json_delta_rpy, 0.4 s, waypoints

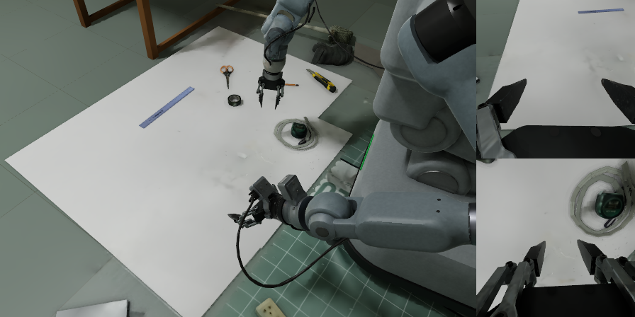R 416 -133 154, 0 8 -100, -97 -25 -2, 49. L 299 342 228, 77 -20 -60, -25 -97 0, 101. Camera 56 864 1064, 29 -59 -75, -90 -44 0

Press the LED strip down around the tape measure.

{"done": true}
